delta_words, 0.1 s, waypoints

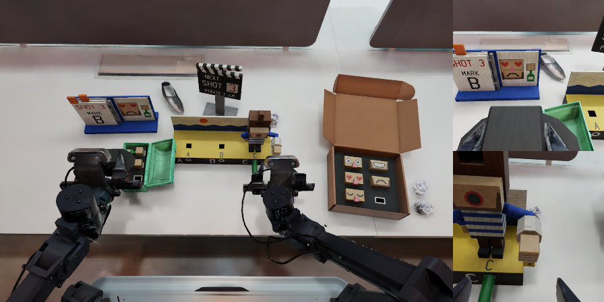R 137 741 339, 2 35 94, 100 -3 0, 62. L -256 644 309, 1 31 95, 100 -4 0, 36. Camera 876, 1 89 46, 100 -1 0

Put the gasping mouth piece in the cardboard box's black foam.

R left 35 up 25 away 8 tipaway 13 tipleft 1 open 1 L left 1 tipaway 0 close 7
